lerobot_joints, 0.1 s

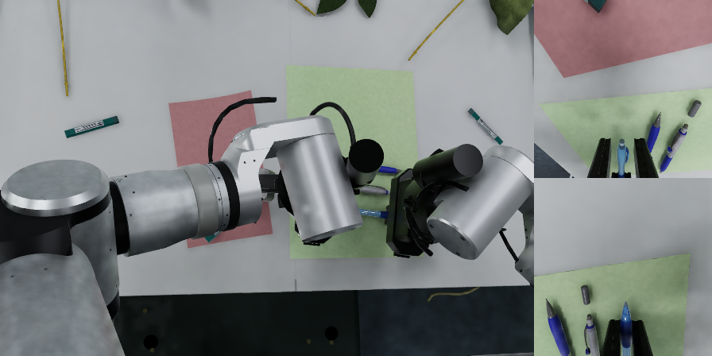R joints -18 -27 37 -103 -19 84 53, 209 -149 28, 0 0 -100, -99 12 0, 10. L joints -51 25 -71 -89 41 61 -69, 223 -33 40, -3 -27 -96, 99 -12 0, 21. Camera 142 201 860, 14 -19 -97, -1 -98 19
{"right_j1.pos": -17.5, "right_j2.pos": -27.2, "right_j3.pos": 36.7, "right_j4.pos": -103.1, "right_j5.pos": -19.1, "right_j6.pos": 83.6, "right_j7.pos": 52.7, "right_grip.pos": 11, "left_j1.pos": -51.4, "left_j2.pos": 24.7, "left_j3.pos": -70.6, "left_j4.pos": -88.5, "left_j5.pos": 41.1, "left_j6.pos": 61.3, "left_j7.pos": -69.1, "left_grip.pos": 24}

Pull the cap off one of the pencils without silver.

{"right_j1.pos": -17.5, "right_j2.pos": -27.2, "right_j3.pos": 36.7, "right_j4.pos": -103.0, "right_j5.pos": -19.1, "right_j6.pos": 83.5, "right_j7.pos": 52.7, "right_grip.pos": 0, "left_j1.pos": -51.4, "left_j2.pos": 24.4, "left_j3.pos": -70.6, "left_j4.pos": -88.2, "left_j5.pos": 41.1, "left_j6.pos": 61.2, "left_j7.pos": -69.1, "left_grip.pos": 25}
